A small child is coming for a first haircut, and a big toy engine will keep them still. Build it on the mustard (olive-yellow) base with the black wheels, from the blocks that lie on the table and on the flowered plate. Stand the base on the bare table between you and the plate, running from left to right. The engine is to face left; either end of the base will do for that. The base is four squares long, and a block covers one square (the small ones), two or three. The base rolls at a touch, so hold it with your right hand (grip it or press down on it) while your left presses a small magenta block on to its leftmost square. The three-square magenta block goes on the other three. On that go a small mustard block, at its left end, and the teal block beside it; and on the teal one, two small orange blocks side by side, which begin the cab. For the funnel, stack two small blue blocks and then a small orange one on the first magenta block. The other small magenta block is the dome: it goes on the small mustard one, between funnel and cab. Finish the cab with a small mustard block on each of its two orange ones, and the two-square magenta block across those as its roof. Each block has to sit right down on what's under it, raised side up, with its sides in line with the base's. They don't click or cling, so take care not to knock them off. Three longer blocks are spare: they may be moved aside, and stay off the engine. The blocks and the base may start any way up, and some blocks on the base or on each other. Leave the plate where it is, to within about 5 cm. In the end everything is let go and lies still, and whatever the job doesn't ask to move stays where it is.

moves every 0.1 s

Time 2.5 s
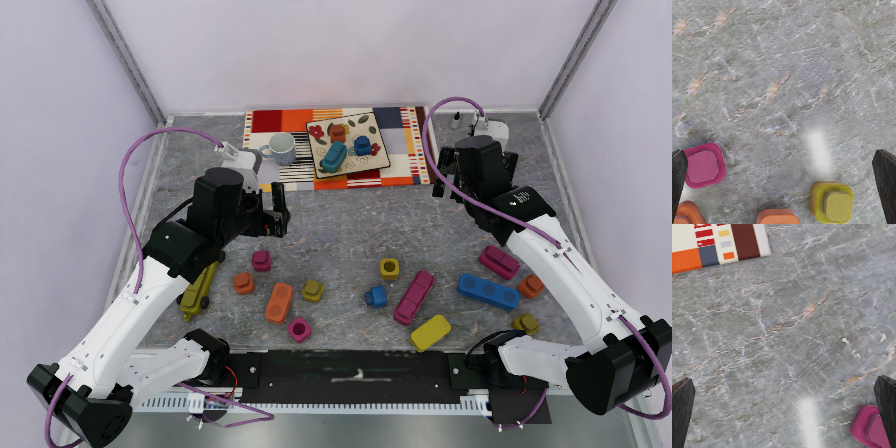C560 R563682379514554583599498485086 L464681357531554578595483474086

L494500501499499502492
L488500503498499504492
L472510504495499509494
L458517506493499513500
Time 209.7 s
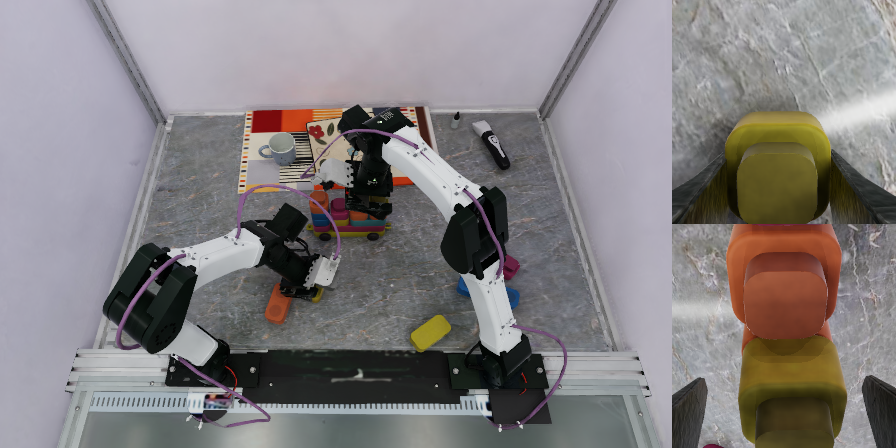C560 R519711380483598499500501600074 L479736335562575477466499406042

R499498502 L500500500500500500483
R498498502
R498498502
R498498502
R498492501502499502500
R498487501504499503500
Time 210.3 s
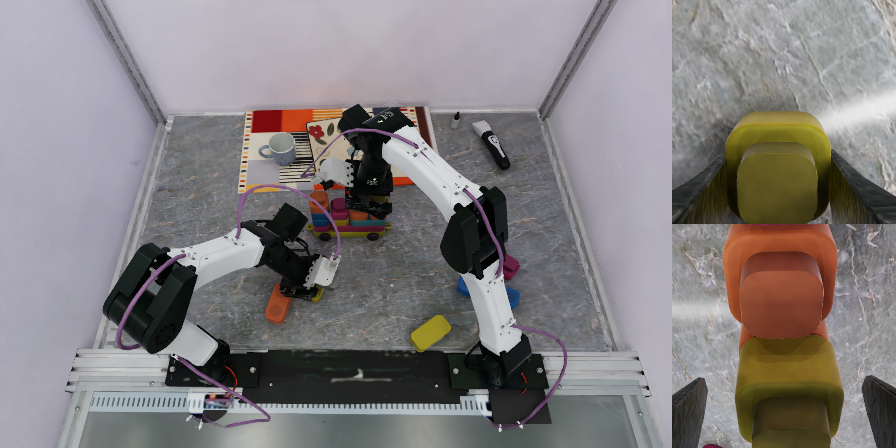C560 R519711381482598499500501600074 L479736335562575477466499406042

R498477501506499505500 L500495500502500499490
R499467501509500507500 L500490500503500498490
R505454499509500508500 L500479501506499496490
R512442497508501508500 L499469503508499495490
R534435494506504509500 L500452506510497494490
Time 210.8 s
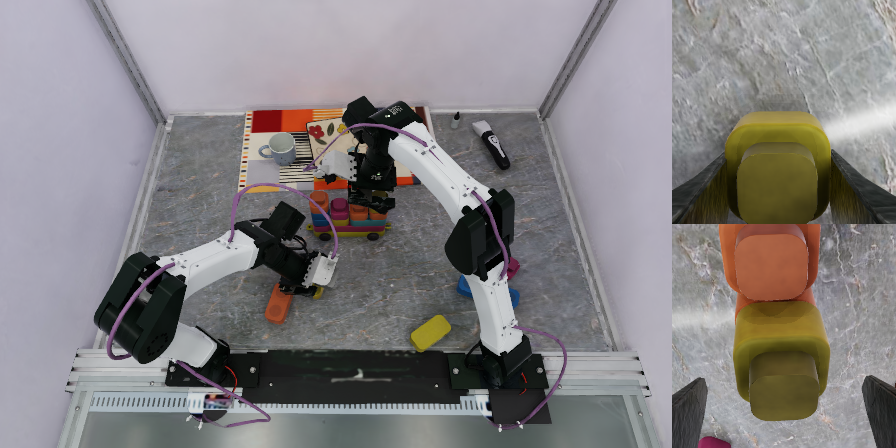C560 R521703382479598504502497600074 L480731335565574481466506406042

R553436488503506509500 L501441509509495494490
R571445478500508509500 L507428520508492495490
R577452473500509510500 L512418531506489496490
R575466466500510511500 L515420540501485499490
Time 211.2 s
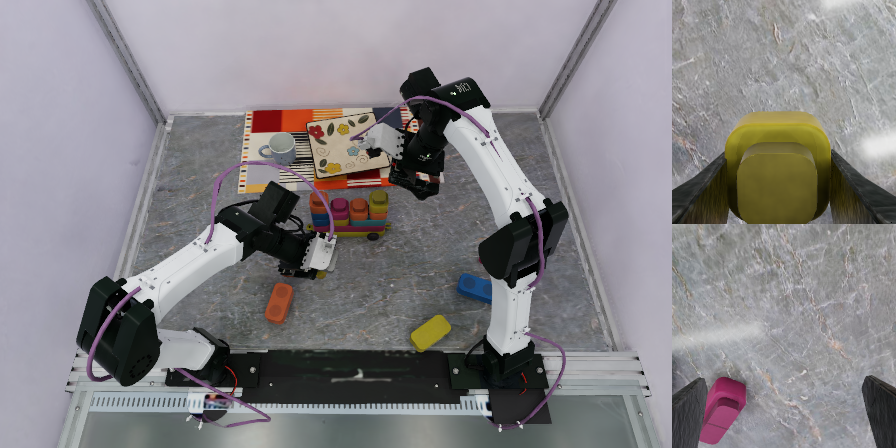C560 R543688379473596509516496599074 L485710342572569491470519407042

R571476465501510512500 L514428544496482502490
R568492466503512513500 L514446552491480505490
R566503469506514513500 L514459556489479506490
R561522473508515513500 L518474563489479506490
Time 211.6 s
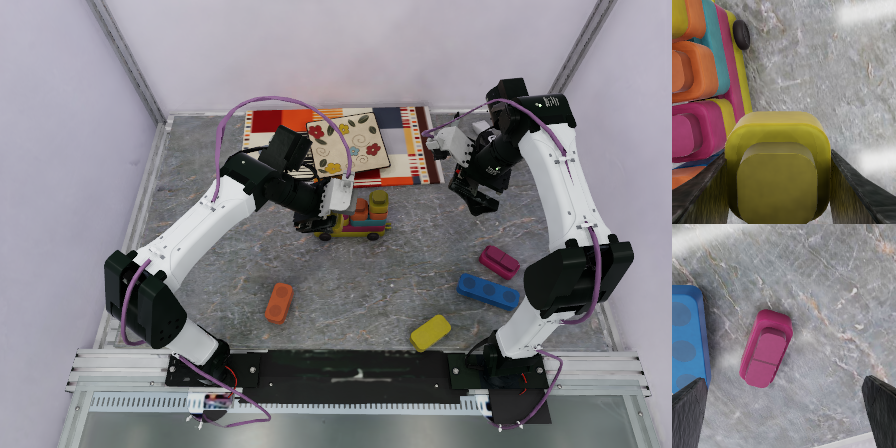C560 R570687367467594512537501593074 L494691359574568498483516403042

R555534481511516512500 L522485567490479506490
R546547486512515511500 L523503561491482505490
R540554491512514510500 L523516553493484505490
R529552495513510508500 L513525533494488505490
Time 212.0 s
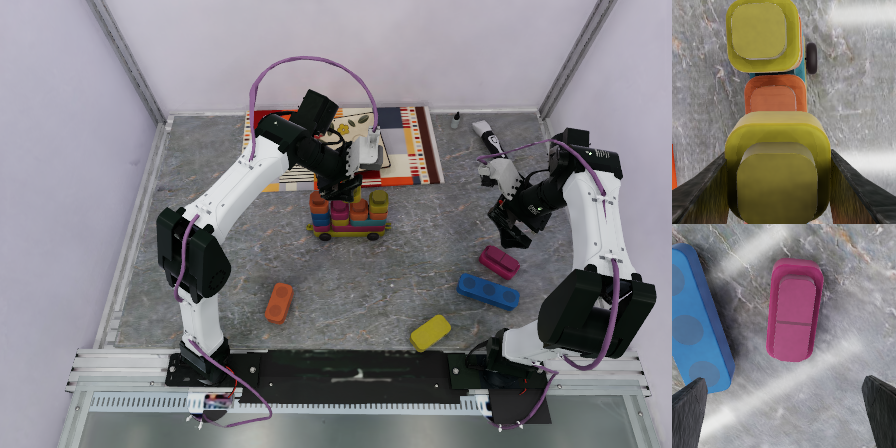C560 R588704356463591520558505581074 L503693376571570500495506400042

R521547499513508506500 L508524520497490504490
R511535504513504504500 L503515512501493502490
R505526506512502502500 L502509510503494501490
R502516509511500501500 L501507508503495501490
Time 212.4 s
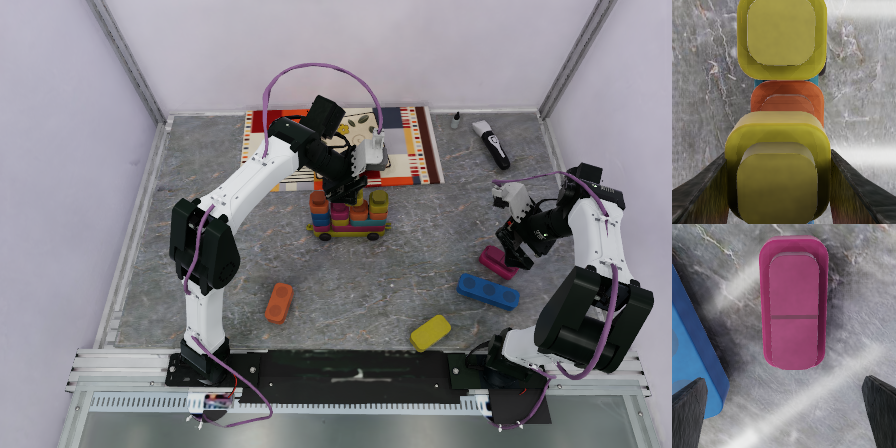C560 R593717353462589526565505576074 L504700378569572500498501400042

R499511508510499501500 L501504507503495501490
R497506507509498502500 L501500507504496501490
R495505506507498502500 L501498506504496501490
R495501505507498502500 L501496506504496501490
